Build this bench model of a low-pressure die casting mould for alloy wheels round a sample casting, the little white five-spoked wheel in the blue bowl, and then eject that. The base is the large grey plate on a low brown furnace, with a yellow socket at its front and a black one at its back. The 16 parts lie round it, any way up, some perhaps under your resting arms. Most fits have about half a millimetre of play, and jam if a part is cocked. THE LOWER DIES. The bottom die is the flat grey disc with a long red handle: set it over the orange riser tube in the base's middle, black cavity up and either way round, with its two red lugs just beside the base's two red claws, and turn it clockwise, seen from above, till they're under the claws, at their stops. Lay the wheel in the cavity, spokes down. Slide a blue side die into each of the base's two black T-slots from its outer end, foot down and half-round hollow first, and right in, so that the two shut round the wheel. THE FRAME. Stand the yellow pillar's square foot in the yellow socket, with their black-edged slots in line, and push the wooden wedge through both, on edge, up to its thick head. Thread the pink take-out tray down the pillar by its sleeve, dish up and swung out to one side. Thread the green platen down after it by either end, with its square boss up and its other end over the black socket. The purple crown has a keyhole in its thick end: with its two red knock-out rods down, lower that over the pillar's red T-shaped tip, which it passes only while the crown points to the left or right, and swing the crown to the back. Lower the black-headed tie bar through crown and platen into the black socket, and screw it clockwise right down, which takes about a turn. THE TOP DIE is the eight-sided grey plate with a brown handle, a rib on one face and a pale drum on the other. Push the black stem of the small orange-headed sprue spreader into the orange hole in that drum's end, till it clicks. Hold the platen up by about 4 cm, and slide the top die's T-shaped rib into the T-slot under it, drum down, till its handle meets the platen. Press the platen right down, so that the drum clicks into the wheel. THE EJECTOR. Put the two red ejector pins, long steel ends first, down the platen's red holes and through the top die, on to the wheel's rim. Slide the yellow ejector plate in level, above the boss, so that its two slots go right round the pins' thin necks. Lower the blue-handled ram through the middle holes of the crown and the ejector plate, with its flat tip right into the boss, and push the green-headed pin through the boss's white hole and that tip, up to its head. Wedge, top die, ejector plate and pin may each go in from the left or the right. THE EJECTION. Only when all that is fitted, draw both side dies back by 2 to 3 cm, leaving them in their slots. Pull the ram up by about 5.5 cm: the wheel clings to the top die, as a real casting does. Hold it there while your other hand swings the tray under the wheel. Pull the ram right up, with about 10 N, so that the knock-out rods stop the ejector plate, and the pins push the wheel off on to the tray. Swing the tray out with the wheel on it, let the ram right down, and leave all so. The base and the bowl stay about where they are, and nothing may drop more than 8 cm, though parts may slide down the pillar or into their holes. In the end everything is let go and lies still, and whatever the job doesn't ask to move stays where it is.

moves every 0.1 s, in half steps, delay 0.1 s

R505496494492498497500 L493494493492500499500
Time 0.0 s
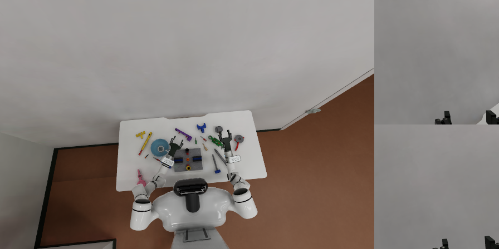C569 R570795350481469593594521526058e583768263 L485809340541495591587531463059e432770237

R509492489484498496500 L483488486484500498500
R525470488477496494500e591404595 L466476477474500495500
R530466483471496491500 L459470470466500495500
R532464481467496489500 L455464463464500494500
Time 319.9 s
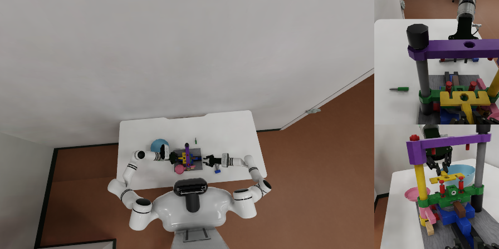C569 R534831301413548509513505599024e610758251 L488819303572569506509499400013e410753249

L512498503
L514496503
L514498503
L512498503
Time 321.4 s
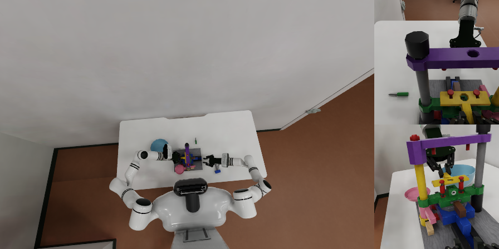C569 R534831301413548509513505599024e610758251 L493819304572569507510500400013e412754250

L510500499
L504500498
hold
hold
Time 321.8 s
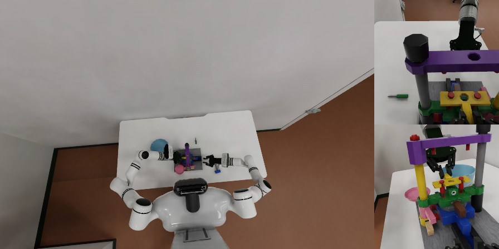C569 R534831301413548509513505599024e610758251 L494819304572569507509500400013e412754251

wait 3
L500500500500500500514
L500500500500500500514
L500500500500500500511
hold
hold
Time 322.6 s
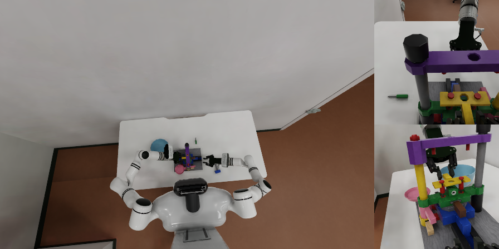C569 R534831301413548509513505599024e610758251 L494819304572569506509500400025e412754251

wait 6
R502500498507496495500 L490490499
R506502497513494491500 L480480498
R515504493519490486500 L468472499
R519506492524488482500 L462468498
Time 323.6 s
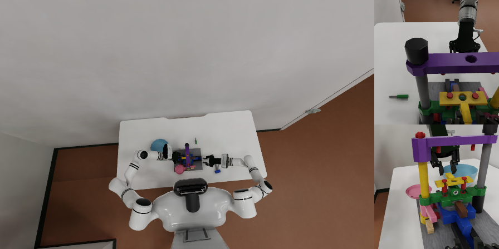C569 R535831300415551510509496600024e612757249 L491815303572569506509500400025e410752250

R521504492528486479505 L466472499
R523506492528484479505 L474480499
R523506492526484478505 L486490499
R521506492526484478500 L492496501
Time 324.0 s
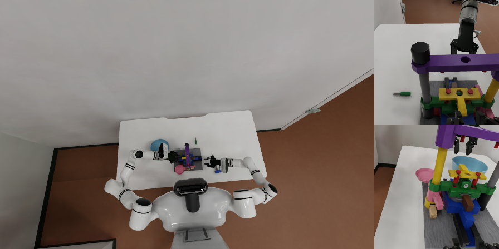C569 R538831299422561512495475597029e616753245 L487811303572569507509500400025e407749249

R521504492526482478500 L496498500
R523504492526482478500
R523504494524482478505
R521504492524480478505
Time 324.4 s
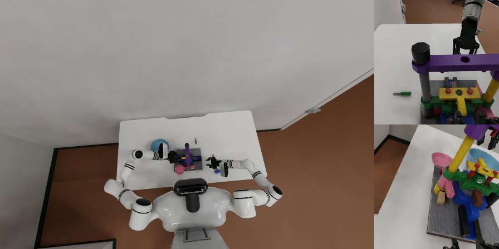C569 R541832297430570514478460589032e620748243 L487811303572569506509500400025e407749249

R521502494524478478505
R521504492522480478500
R521502494522478476500
R521502494522476476500
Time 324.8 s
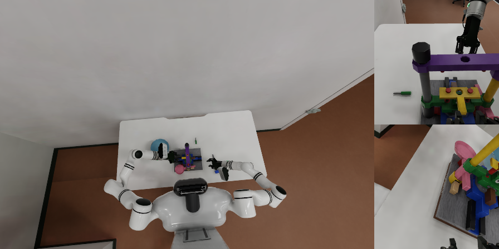C569 R544832296437576516461452578036e623744243 L486811303572569506509500400025e407749249

R520500498522476478505e508484503
R520502496520476478505e506490501
R519502492518476478505
R519502492518474476500
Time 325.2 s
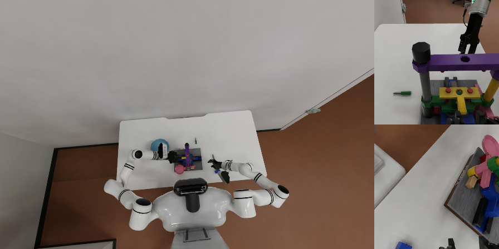C569 R547832294447583518441449563041e624741244 L486811303572569506509500400025e407749249

R519502494518472476500
R519502494516472477500
R519502494514474477505
R518502496514474477505
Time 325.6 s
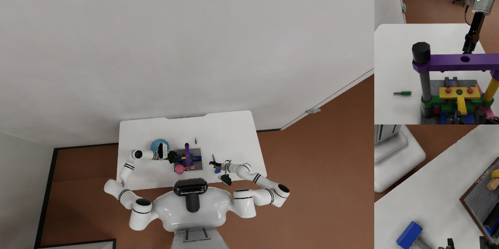C569 R552833293460589520421455541044e625740245 L486811303572569506509500400025e407749249

R517500494514472477505
R513500493512472477500
R513500495512472477500
R513500495512472477500
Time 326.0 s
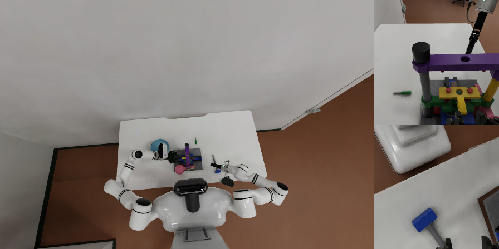C569 R555833291471593521408467520049e624741248 L486811303572569506509500400025e407749249

R513500495510470477505
R513500495508470477505
R512498497508472479505
R511498495506472478500
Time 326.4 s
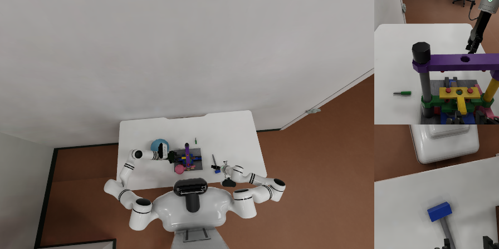C569 R558834290481596522402481501053e622742252 L486811303572569506509500400025e407749249

R506500499503482486500
R504500500505482488500
R510500497506478482500
R504498498503484488500
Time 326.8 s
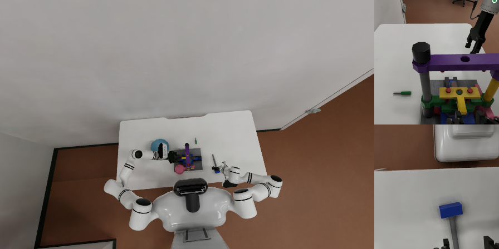C569 R561834289490597523401493485055e620743257 L486811303572569506509500400025e407749249

R500498502503488492500
R504500498501488490500
R500498498501492494500
R496498502
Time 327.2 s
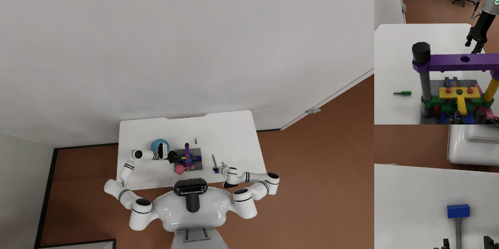C569 R562834288495597523403501476055e618745260 L486811303572569506509500400025e407749249

hold
hold
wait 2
R503518486
R507538473
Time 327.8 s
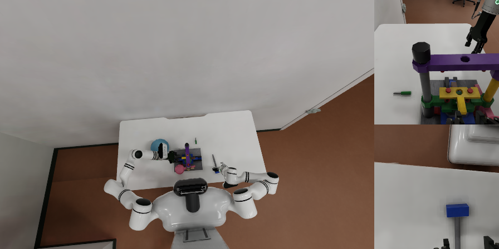C569 R562835288495597524403501476055e618746259 L486811303572569506509500400025e407749249

R507546467
R505542474
R502534480
R499528488
